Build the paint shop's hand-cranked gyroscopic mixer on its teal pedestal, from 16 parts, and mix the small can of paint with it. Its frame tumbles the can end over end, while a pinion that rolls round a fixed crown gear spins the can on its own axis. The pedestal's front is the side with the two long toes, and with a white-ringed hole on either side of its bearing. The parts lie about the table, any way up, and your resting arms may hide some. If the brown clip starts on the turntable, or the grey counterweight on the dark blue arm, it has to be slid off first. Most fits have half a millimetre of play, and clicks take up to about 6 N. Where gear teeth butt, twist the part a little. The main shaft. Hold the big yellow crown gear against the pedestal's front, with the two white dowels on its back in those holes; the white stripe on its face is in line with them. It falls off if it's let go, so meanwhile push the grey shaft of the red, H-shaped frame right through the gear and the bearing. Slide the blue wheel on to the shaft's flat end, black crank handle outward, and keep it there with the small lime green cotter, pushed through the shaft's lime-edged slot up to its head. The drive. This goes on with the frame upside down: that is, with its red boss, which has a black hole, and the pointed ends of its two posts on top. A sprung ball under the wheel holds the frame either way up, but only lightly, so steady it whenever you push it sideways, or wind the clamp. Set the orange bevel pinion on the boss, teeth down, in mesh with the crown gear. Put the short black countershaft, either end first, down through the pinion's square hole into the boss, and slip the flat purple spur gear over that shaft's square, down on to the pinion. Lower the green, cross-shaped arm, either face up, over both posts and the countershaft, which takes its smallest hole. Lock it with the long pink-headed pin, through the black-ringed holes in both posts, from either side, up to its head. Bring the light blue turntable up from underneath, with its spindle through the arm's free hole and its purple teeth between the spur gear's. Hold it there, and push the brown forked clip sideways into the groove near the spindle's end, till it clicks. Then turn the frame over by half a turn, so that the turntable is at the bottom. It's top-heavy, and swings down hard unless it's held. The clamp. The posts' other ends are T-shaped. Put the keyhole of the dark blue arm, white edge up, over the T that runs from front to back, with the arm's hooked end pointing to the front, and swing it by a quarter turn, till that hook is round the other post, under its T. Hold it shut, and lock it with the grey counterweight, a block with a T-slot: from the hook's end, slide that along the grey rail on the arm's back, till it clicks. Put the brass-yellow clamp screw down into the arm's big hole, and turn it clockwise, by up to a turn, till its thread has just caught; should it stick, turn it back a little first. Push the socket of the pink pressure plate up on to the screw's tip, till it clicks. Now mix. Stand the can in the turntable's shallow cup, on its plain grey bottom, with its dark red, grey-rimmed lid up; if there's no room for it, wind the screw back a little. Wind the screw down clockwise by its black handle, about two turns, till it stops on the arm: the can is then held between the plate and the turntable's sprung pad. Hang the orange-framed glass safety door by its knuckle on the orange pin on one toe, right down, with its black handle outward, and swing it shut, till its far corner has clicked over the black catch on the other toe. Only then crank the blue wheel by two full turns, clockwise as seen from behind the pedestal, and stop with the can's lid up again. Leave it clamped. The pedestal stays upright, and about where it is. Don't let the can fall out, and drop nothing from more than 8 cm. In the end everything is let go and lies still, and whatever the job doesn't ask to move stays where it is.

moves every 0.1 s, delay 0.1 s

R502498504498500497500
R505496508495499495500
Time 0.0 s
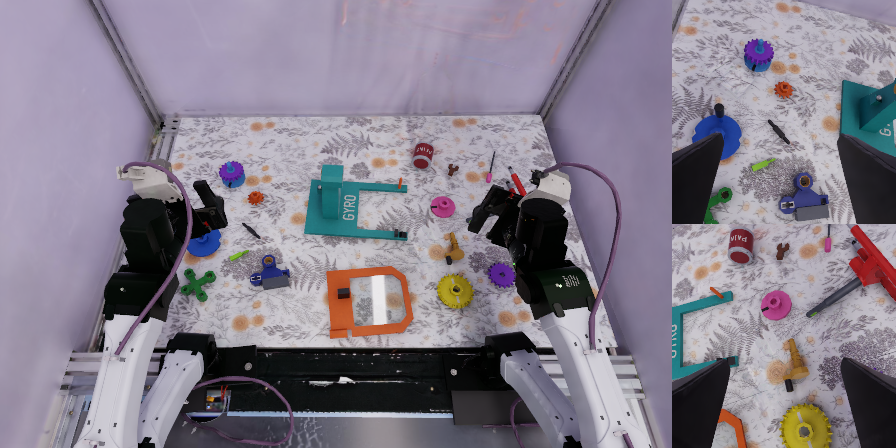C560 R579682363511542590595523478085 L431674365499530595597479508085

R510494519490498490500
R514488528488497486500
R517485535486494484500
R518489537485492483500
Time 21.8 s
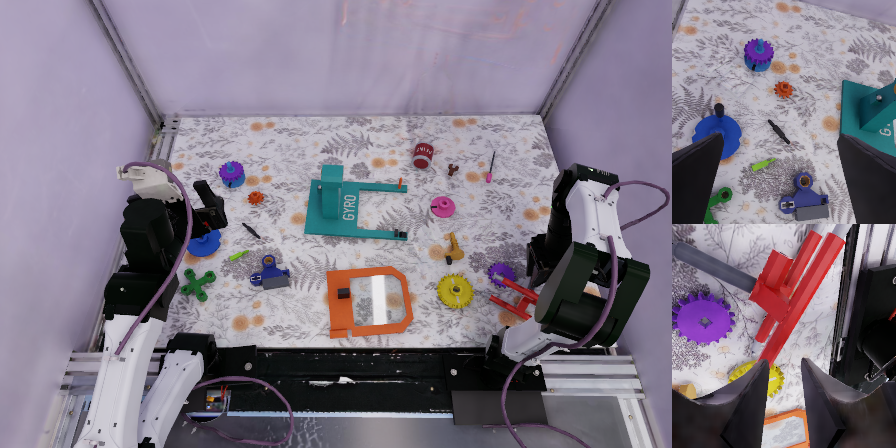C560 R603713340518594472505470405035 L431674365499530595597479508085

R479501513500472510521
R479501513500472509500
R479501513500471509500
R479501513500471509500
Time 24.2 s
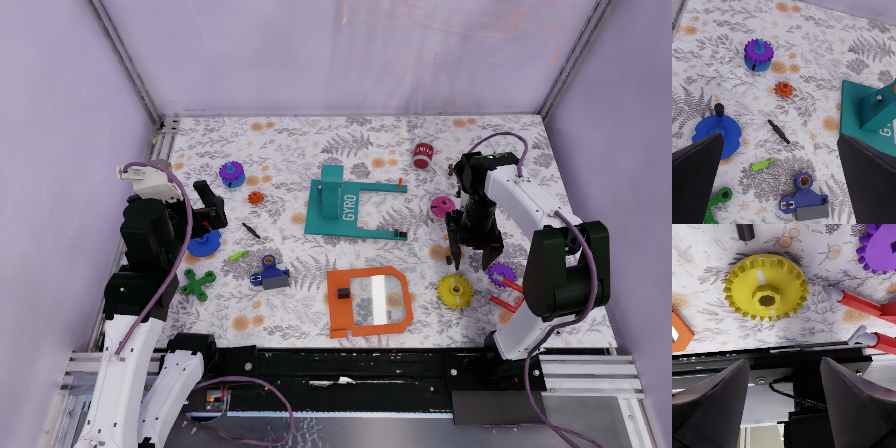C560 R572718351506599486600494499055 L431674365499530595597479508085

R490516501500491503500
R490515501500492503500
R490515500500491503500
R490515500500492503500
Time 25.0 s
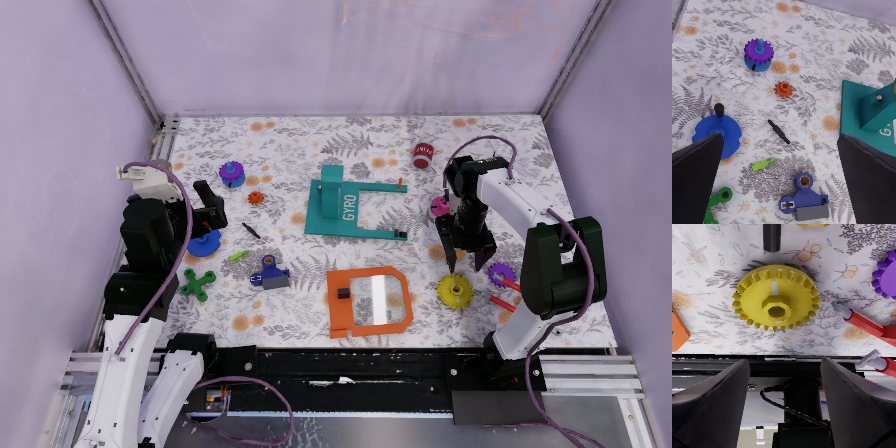C560 R569721351504599487599497511055 L431674365499530595597479508085

R494510499
R494510499
R495509499
R496505499
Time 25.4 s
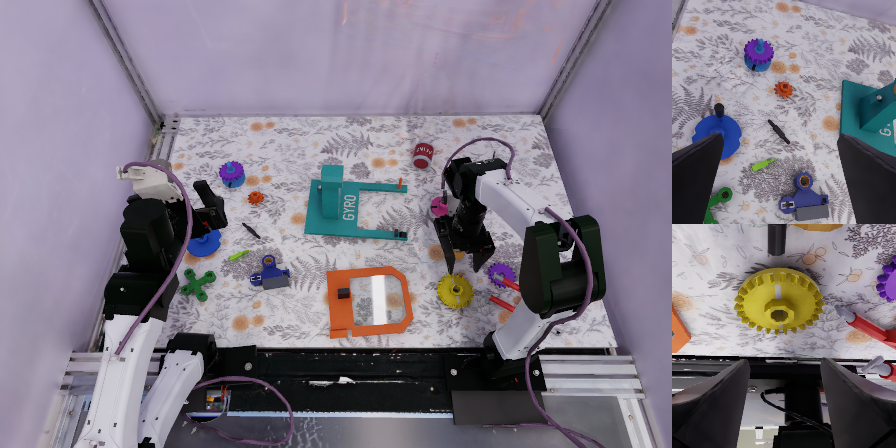C560 R568723351503599486599498512055 L431674365499530595597479508085

R498502501
hold
hold
hold
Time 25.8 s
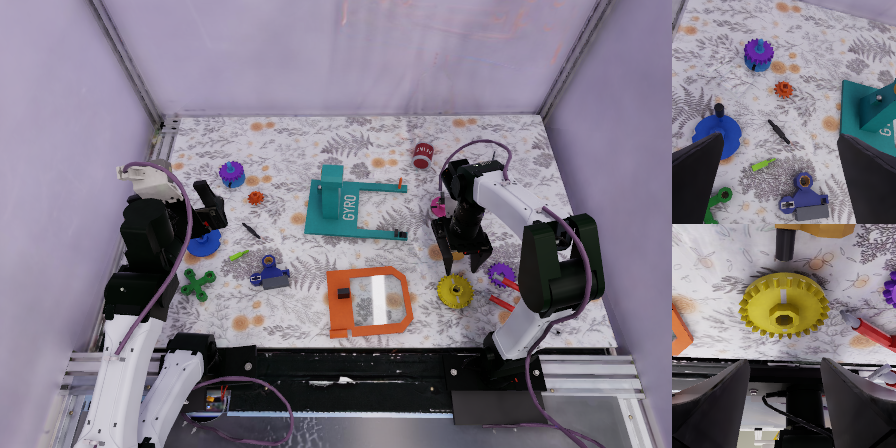C560 R567723351502599486599499512055 L431674365499530595597479508085

hold
R501507497500500500494
R501514495500499500494
R501522493500499500495
R500523495
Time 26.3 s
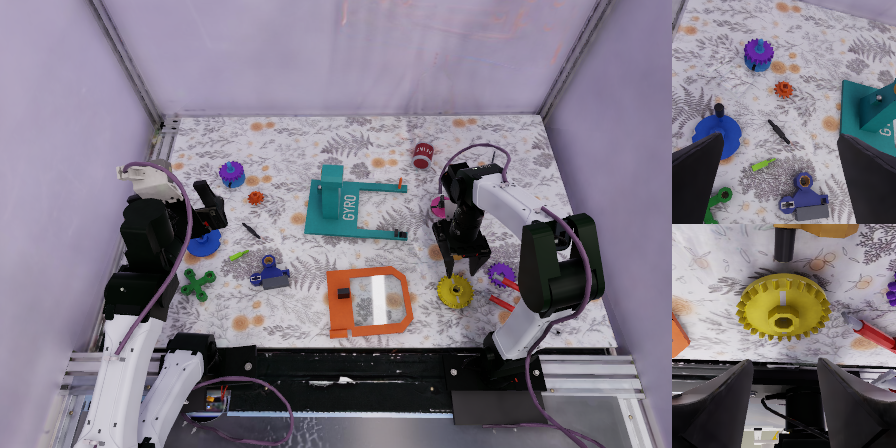C560 R568726350503599485599499512050 L431674365499530595597479508085

R499522498
R499516502
R499513502
R499511503
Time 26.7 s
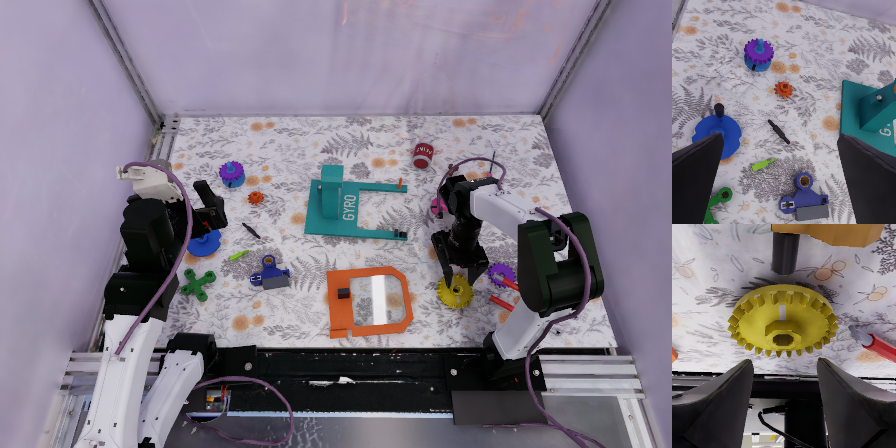C560 R568732347503599485599499513050 L431674365499530595597479508085

R500511501
R500510500
R500508500
R500508500
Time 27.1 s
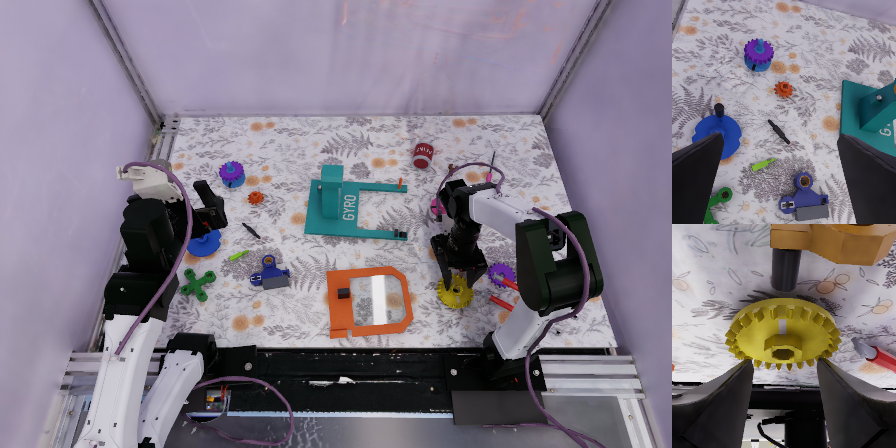C560 R568736347503599485599499513050 L431674365499530595597479508085

R500508500
R499507500
R499504500
R499502502
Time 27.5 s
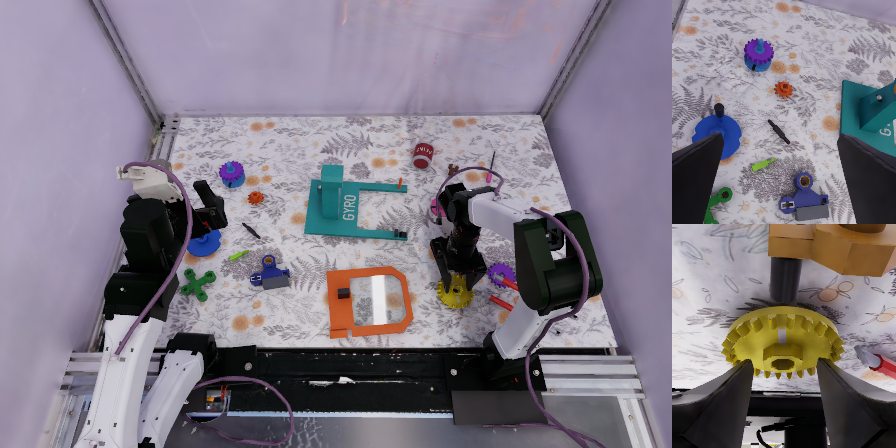C560 R568738346503599486599499513050 L431674365499530595597479508085

hold
hold
hold
hold
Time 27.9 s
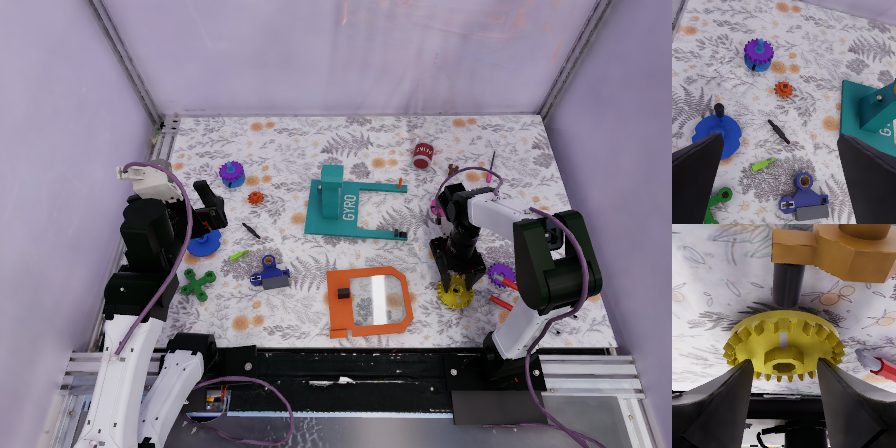C560 R568738347502599486599499513050 L431674365499530595597479508085

R500500500500500499460
R500500500500500499460
R500500500500500499462
R501500500500500500473
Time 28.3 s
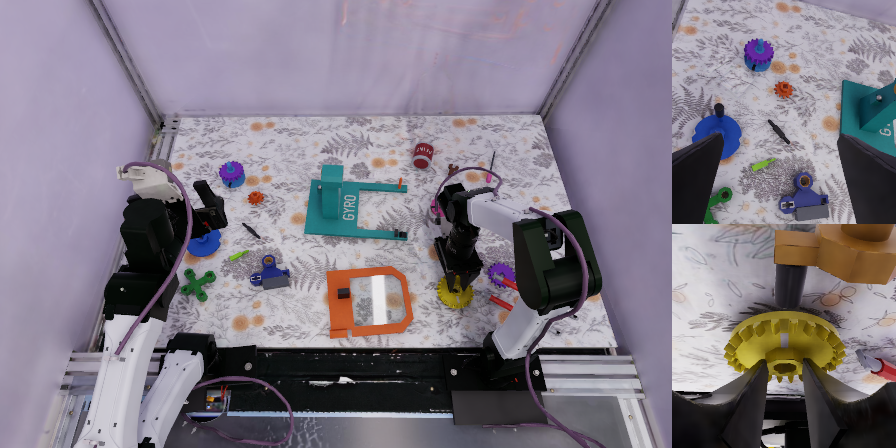C560 R568738347503599486599499514028 L431674365499530595597479508085

R501500500500500500473
R501500500500500500473
R501488499
R501475499
R501465499
R501456501
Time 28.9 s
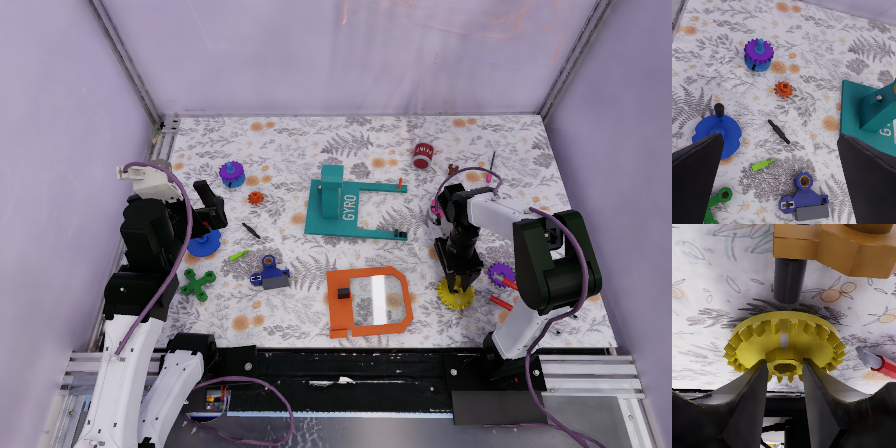C560 R568736346503599484599499514028 L431674365499530595597479508085

R500463502
R501473499
R502484496
R502488497
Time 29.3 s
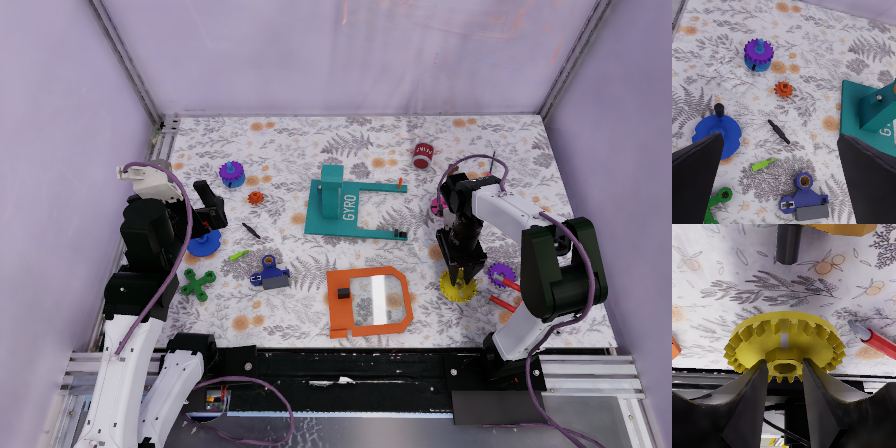C560 R568729347503599485599499514028 L431674365499530595597479508085

R501489500
R500489501
R500490502
R500492503
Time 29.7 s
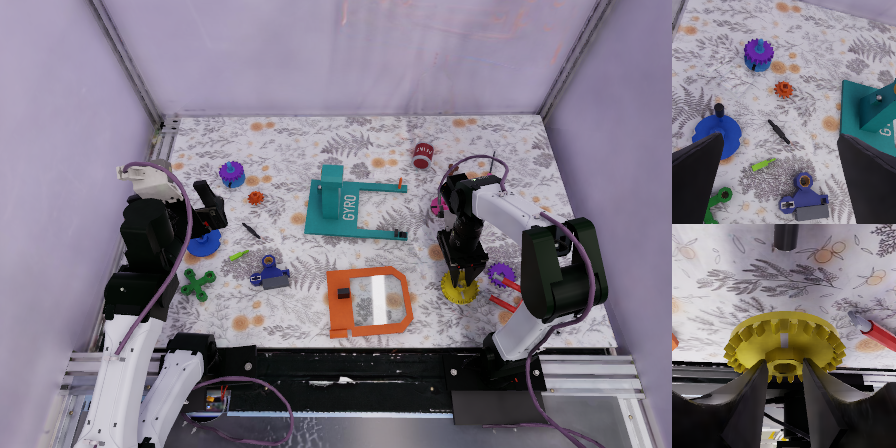C560 R568728346503599485599499514028 L431674365499530595597479508085

R500495502
hold
hold
hold
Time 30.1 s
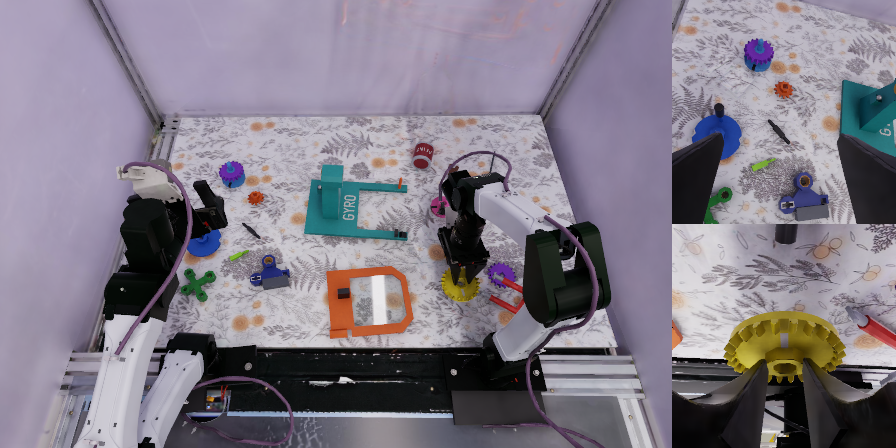C560 R568726346503599486599499514028 L431674365499530595597479508085

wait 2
R492500508502503503490 L508497506502502499500
R485498515504505506490 L517494513504504499500
R475496525506508510490 L528491521505506498500
R468496531508510512490 L536490526506507496500
R464497536508511514490 L538489528507506495500
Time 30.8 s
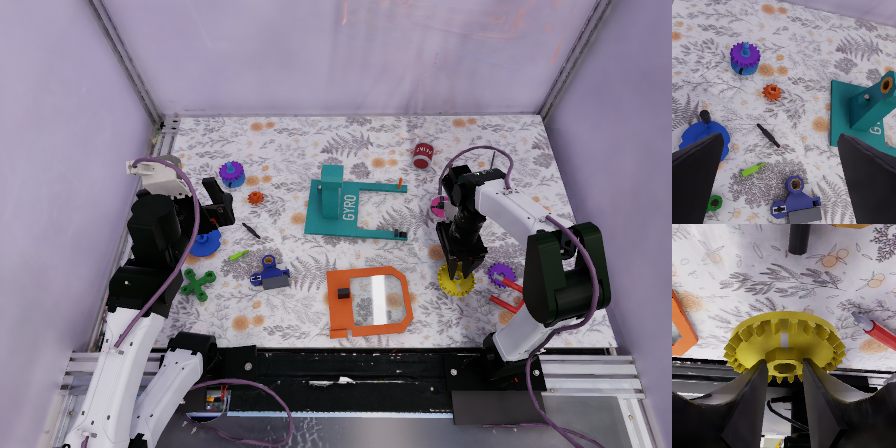C560 R564724351496600491599505510028 L439674369506530595598478500085

R461497537508512516490 L539486525509504494466
R459495537507511517490 L540483522510504493466
R457493537508511518490 L541483520510504493475
R466496528506508514490 L526484515509501494500
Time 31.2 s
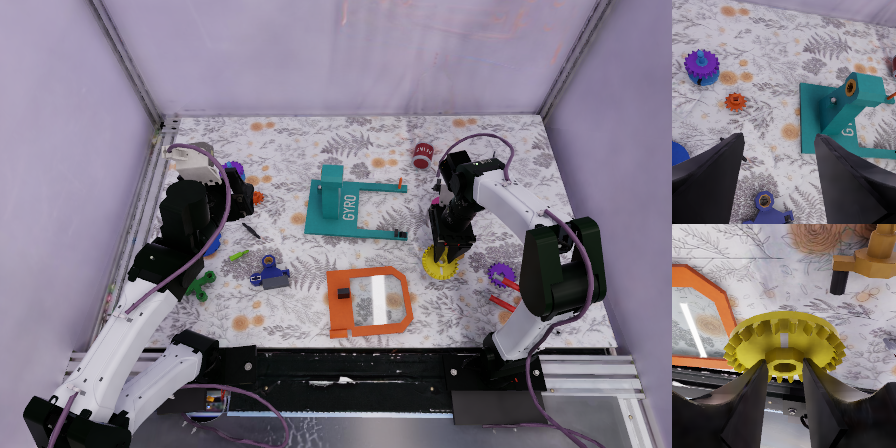C560 R555721360483599499599517501028 L452674376516526595596475491051

R465494528505508514490 L527487513508501494500
R464491530504508515490 L531488510508502493500
R459487536506509518490 L541489509508504492500
R466491529505507515490 L531493507505503494500
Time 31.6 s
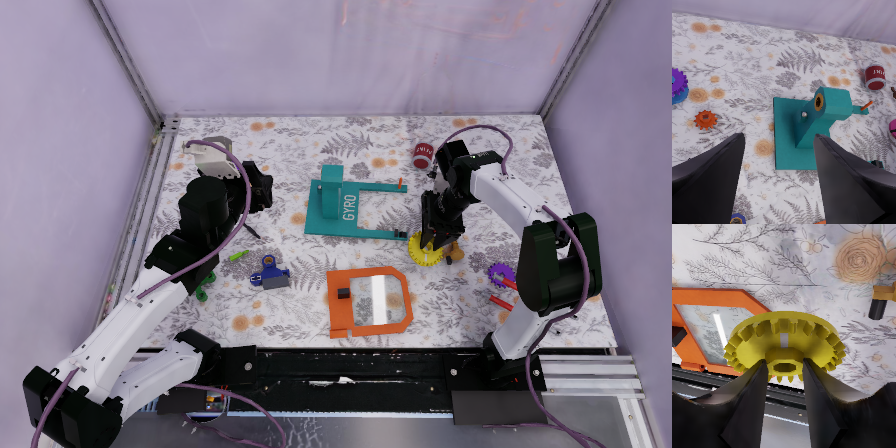C560 R548717368472596506596528496028 L463672379522520596594471484051

R465488528505506516490 L530494505505502493500
R463485528504506517490 L531494503505502493500
R457481534505506519490 L542493501506504492500
R464485528505505516490 L532497501504503494500
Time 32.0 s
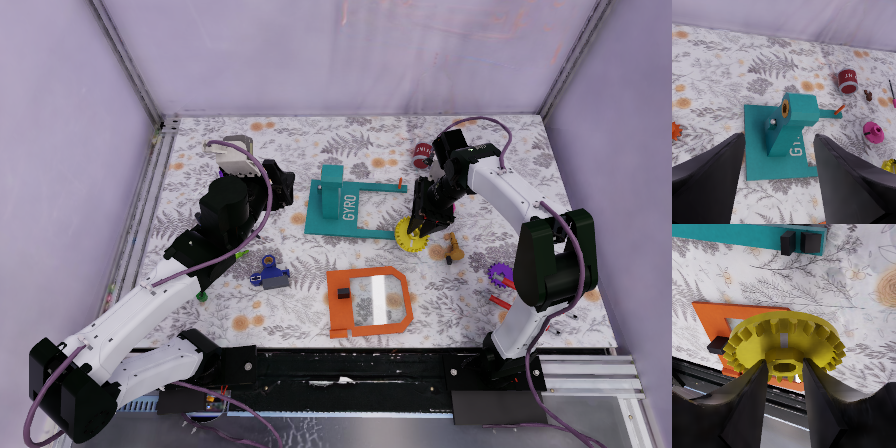C560 R540713374461591511591540491028 L474671380528515595592468478051

R463483527504504517490 L529498499503502493500
R462480527504504518490 L529496497504501492500
R458474531504504521490 L539496493504503491500
R464479527504503518490 L531500495503503493500
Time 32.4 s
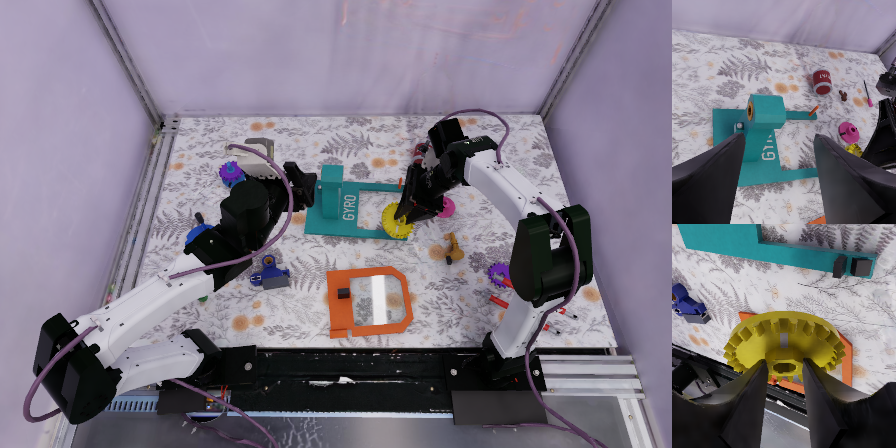C560 R533707380451585516585551489028 L485670378534511593589463472051

R464476525503502519490 L520500497502501495500
R463474524503501520490 L510498499502499495500
R458468527503501522490 L510496498502499495500
R464474522504500519490 L510499497501500497500
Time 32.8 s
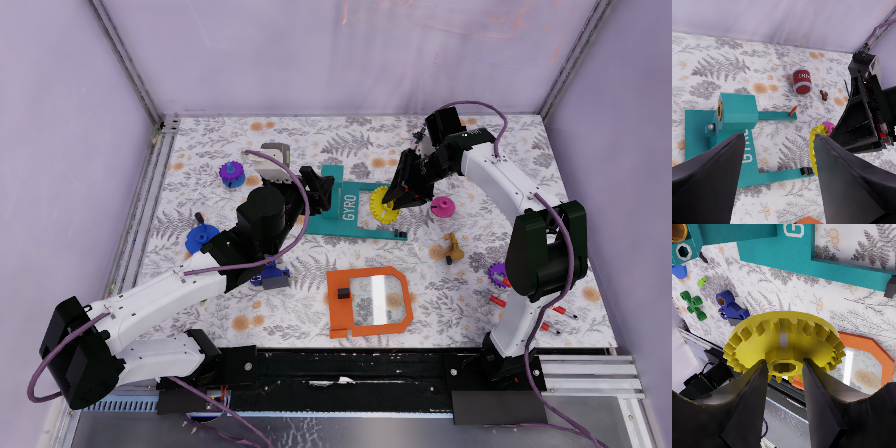C560 R525701386440578519577563488028 L491670377536508593587460470051

R464470520503499519490 L506501498
R464467519503498520490 L502501499
R460461522503498523490
R466468518503497519490
